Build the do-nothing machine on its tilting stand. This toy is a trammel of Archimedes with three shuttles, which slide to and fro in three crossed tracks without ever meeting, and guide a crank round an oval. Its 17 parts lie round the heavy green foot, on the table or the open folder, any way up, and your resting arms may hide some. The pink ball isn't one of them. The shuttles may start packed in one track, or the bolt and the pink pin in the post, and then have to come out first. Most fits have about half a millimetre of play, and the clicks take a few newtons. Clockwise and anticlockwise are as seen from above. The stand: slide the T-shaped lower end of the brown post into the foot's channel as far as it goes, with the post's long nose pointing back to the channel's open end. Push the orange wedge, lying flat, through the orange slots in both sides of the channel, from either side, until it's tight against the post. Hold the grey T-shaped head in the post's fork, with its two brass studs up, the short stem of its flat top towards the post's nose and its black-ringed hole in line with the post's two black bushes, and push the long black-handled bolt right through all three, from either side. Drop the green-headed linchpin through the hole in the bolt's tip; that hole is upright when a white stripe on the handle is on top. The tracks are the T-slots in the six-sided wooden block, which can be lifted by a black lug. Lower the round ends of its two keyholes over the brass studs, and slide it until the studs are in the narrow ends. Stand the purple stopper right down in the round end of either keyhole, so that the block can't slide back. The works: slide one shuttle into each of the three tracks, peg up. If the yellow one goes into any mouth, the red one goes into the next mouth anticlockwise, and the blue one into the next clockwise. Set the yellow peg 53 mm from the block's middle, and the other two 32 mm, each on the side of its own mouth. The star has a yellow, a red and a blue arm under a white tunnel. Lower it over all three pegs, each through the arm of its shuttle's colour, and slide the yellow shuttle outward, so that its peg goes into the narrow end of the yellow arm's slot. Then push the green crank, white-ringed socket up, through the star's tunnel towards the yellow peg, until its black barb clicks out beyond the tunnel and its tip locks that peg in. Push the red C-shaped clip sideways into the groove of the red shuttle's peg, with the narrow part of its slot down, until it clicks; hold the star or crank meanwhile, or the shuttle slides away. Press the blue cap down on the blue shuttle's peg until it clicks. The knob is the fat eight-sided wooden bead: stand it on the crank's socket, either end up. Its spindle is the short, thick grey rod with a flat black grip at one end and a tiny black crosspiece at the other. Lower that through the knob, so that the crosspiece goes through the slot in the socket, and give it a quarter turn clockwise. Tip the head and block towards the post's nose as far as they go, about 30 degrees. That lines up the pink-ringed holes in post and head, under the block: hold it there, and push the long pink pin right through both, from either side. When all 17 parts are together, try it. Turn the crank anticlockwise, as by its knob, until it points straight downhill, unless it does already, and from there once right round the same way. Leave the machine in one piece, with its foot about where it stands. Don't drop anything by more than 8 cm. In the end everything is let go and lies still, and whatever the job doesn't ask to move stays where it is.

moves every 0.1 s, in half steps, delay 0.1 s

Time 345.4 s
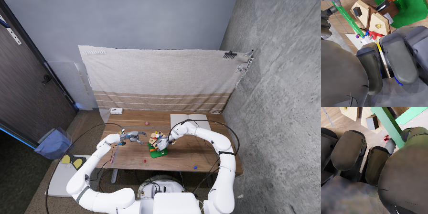C548 R506781376497599516597499524011e598687337 L467758382573556461516541590092e392707284

R496500497 L505500488534510513500
L505502488534512513500
L504502486534512513500
L505502488533510512500
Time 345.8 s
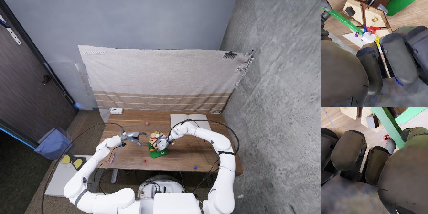C548 R506781375497599516597499524011e598687337 L468759380563572472521519596092e391706280

L505502488534508513500
L503506485534510513500
L505506484538512516500
L505506484538512516500
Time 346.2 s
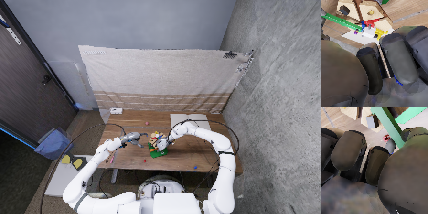C548 R506781375497599516597499524011e598687337 L469759379555583487526497596092e391708275

L503506485534510513500
L502506487533510512500
L502506487534510513500
L502504487533510514500e503542467
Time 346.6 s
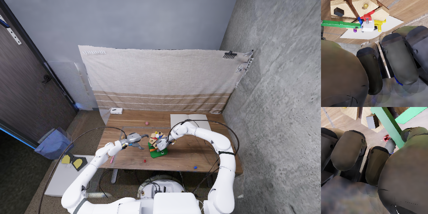C548 R506781375497599516597499524011e598687337 L470760377545589506535476591092e391711270

L502504487532508513500e504572461
L504498491529506507500
L505492493525508505500
L504494495514504501500e508544485
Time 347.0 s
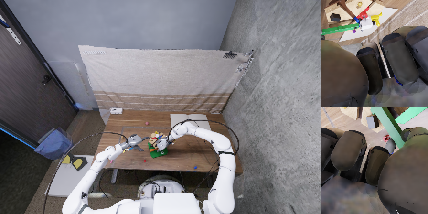C548 R506781375497599516597499524011e598687337 L470760375538590522543461582092e392719264

Le507536492
L503494501
L501496502
hold
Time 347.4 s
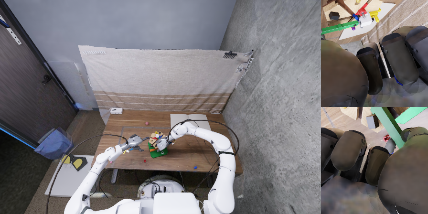C548 R506781375497599516597499524011e598687337 L470760375539589524543460581092e393723263

hold
hold
hold
R499500503
R498500508501500497492
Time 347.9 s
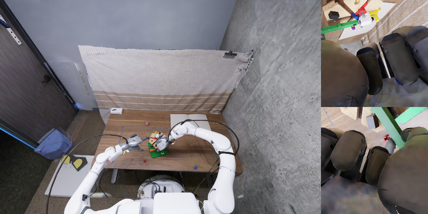C548 R506781375497599516597499524011e598686337 L470760375539589524543460581092e393723263

R497500511
R495500512
R497500511
R497500511
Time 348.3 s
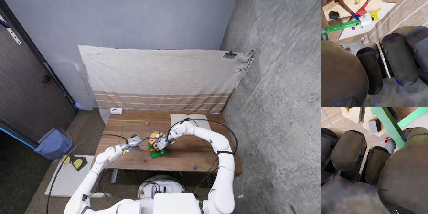C548 R505781378499599517597497524011e596686337 L470760375539589524543460581092e393723263

R497500511
R495500512
R498500508
R500502504
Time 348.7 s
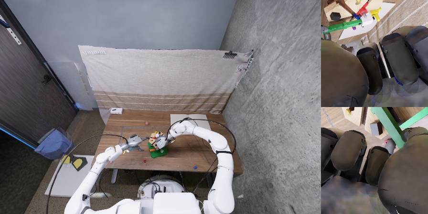C548 R505781379499599516597497524011e594687338 L470760375539589524543460581092e393723263

hold
hold
R502500495
R503500489
R505500488
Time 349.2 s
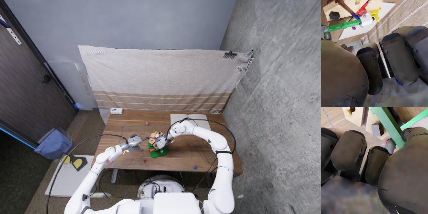C548 R505781378498599517597497524011e594687338 L470760375539589524543460581092e393723263

R507500487
R507500487
R508498489
R506498494
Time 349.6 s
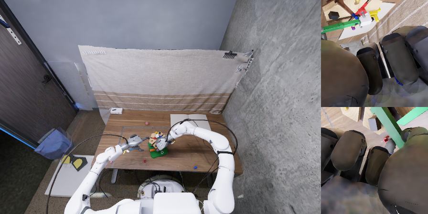C548 R505781376498599516597498524011e596686337 L470760375539589524543460581092e393723263

hold
hold
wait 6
R499500503
R498500505497502499492
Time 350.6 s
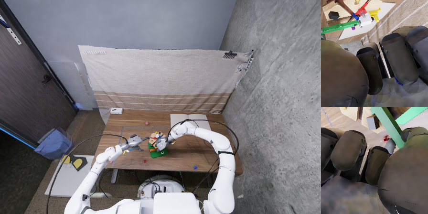C548 R506781376499599517597498524011e597686337 L470760375539589524543460581092e393723263

hold
hold
R497502495
R497502495
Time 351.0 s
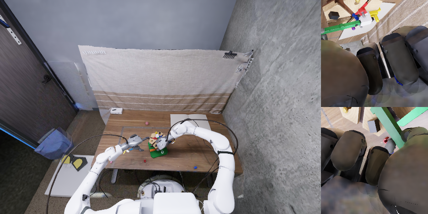C548 R506781377499599516597497523011e596686337 L470760375539589524543460581092e393723263

hold
hold
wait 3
R499498503
R497500506499500503492
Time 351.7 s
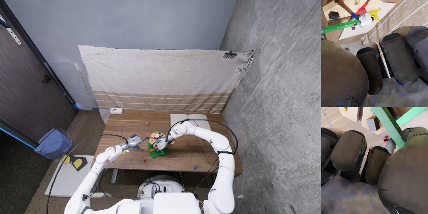C548 R506781376499599515597497523011e596686337 L470760375539589524543460581092e393723263

R495500512
R497500515
R497500515
R497500515
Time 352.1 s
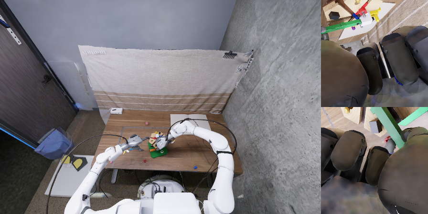C548 R505780378498599515597499523011e595687338 L470760375539589524543460581092e393723263

R498502510
R500500504
R501500502
hold
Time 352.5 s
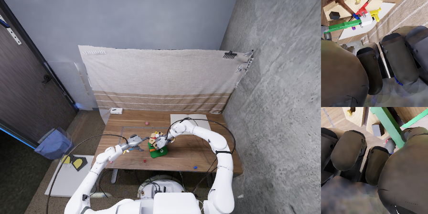C548 R505781379498599515597499523011e594687338 L470760375539589524543460581092e393723263

R503500496
R504500491
R505500488
R507500487
R508500489
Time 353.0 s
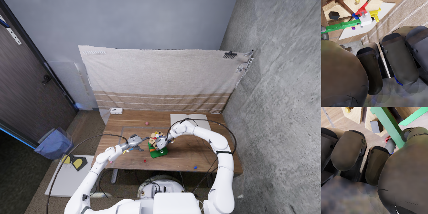C548 R505781377498599515597499523011e595687338 L470760375539589524543460581092e393723263

R507500492
R505500497
R504500500
R504498503
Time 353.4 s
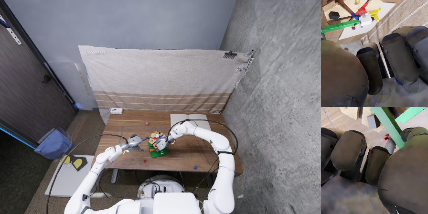C548 R505781375498599515597499523011e597687337 L470760375539589524543460581092e393723263

R504498503
R504500503
R504500503
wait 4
R499500503500498504492
R497502504498498508492
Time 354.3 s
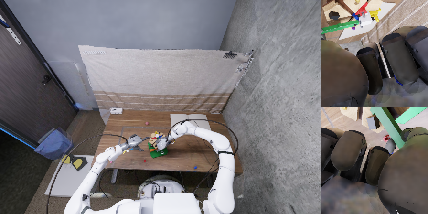C548 R506780376497599515597499524011e597687337 L470760375539589524543460581092e393723263

R498502501497500506492
hold
hold
hold
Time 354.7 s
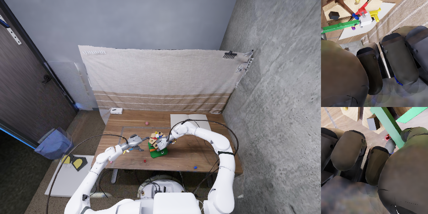C548 R506781376494599514597502524011e598688337 L470760375539589524543460581092e393723263

hold
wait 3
R498500505501500497492
R498500508
R496500509
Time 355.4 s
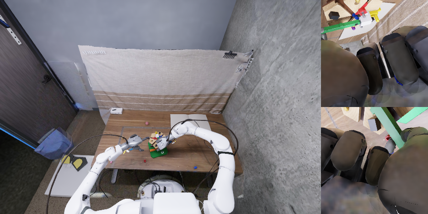C548 R505781377495599514597502523011e597688337 L470760375539589524543460581092e393723263

R495500512
R495500512
R494502510
R496502505
